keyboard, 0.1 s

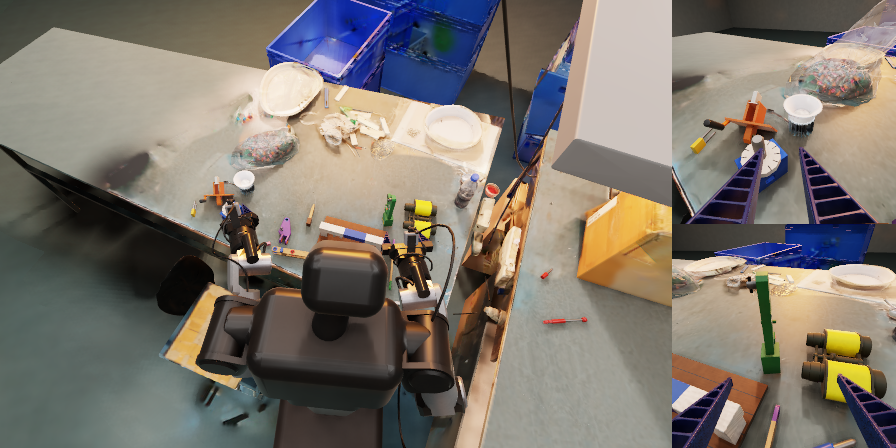R 244 1111 587, -7 30 95, 100 -2 8, 103. L -334 1086 672, -31 25 92, 95 0 32, 37. Camera 1221, 1 87 49, 100 -1 0

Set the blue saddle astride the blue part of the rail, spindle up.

L> a4 s2 q1 x1
